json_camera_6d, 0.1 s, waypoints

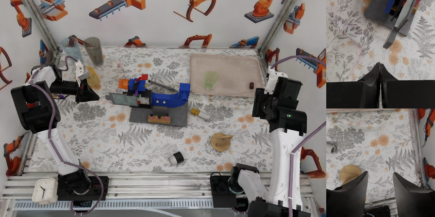R 363 2 821, 19 -25 95, 98 8 -17, 41. L -294 -51 991, 88 6 48, 31 68 -66, 0. Camera 954, 2 -49 -87
{"right": {"position": [0.363, 0.002, 0.821], "rotation": [0.038, -0.966, -0.256, 0.982, 0.084, -0.171], "gripper": 0.041}, "left": {"position": [-0.294, -0.051, 0.991], "rotation": [0.366, -0.727, -0.581, 0.311, 0.684, -0.660], "gripper": 0.000}}

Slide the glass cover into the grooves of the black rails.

{"right": {"position": [0.347, -0.005, 0.835], "rotation": [0.019, -0.967, -0.256, 0.999, 0.026, -0.022], "gripper": 0.040}, "left": {"position": [-0.288, -0.054, 0.988], "rotation": [0.290, -0.754, -0.589, 0.308, 0.657, -0.688], "gripper": 0.000}}
